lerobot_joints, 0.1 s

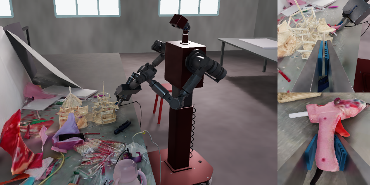R joints 115 -48 31 102 20 -46 -145, 420 -317 17, 59 27 -76, 43 -90 1, 27. L joints -124 -97 137 -94 -38 71 25, 458 -37 215, 22 -76 -61, -98 -18 -12, 3. Camera 950 1678 888, -32 -88 -34, -94 34 0
{"right_j1.pos": 114.7, "right_j2.pos": -48.4, "right_j3.pos": 31.3, "right_j4.pos": 101.8, "right_j5.pos": 20.0, "right_j6.pos": -46.3, "right_j7.pos": -144.5, "right_grip.pos": 37, "left_j1.pos": -123.9, "left_j2.pos": -96.8, "left_j3.pos": 136.8, "left_j4.pos": -94.5, "left_j5.pos": -38.2, "left_j6.pos": 70.6, "left_j7.pos": 24.8, "left_grip.pos": 4}

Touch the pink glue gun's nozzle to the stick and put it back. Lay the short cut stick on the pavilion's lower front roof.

{"right_j1.pos": 114.7, "right_j2.pos": -48.4, "right_j3.pos": 31.3, "right_j4.pos": 101.8, "right_j5.pos": 20.0, "right_j6.pos": -46.3, "right_j7.pos": -144.5, "right_grip.pos": 0, "left_j1.pos": -124.2, "left_j2.pos": -98.2, "left_j3.pos": 138.8, "left_j4.pos": -89.1, "left_j5.pos": -38.2, "left_j6.pos": 66.4, "left_j7.pos": 25.3, "left_grip.pos": 0}
